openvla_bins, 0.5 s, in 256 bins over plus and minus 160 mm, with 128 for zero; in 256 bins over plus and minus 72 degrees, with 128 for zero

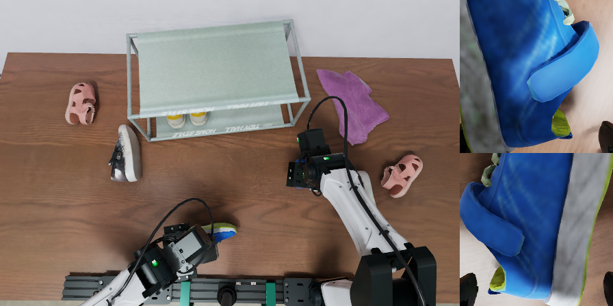R 237 76 801, 20 17 96, 97 11 -22, 90. L -121 258 752, 8 14 99, 17 97 -15, 89. Camera 848, 1 -28 -96

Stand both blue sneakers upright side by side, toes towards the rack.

131 130 144 129 129 128 219 131 129 144 128 129 128 217
